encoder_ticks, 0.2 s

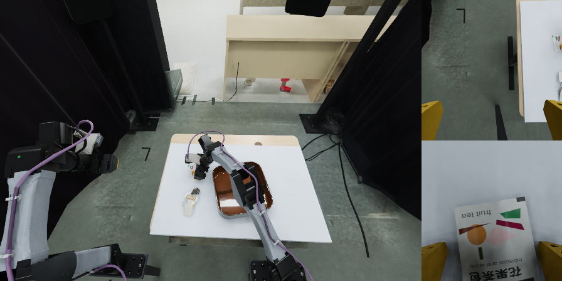R joints 31 150 127 -50 -28 -55, 442 43 14, -1 53 -85, 100 0 -2, 81. L joints 13 77 99 -83 7 11, 278 352 326, 49 -2 -87, -1 -100 1, 93. Camera -46 -70 870, 63 4 -78, 4 -100 -2
2398,3754,3495,1475,1735,1427,81,2191,2926,3169,1106,2126,2176,93

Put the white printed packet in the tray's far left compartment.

2398,3759,3492,1493,1727,1436,80,2191,2926,3169,1106,2126,2176,93
